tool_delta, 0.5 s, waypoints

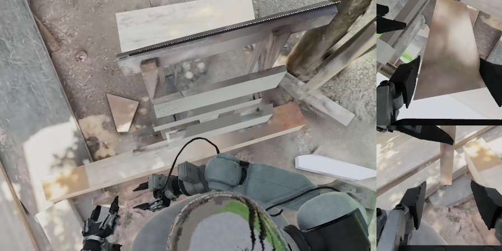R -156 1128 47, -84 50 -20, -7 28 96, 50. L -236 1122 38, 12 54 83, -84 50 -21, 65. Camera 1492, 0 97 23, 100 0 0

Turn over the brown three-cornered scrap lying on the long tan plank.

R497500550500500500499 L500500500500500500460
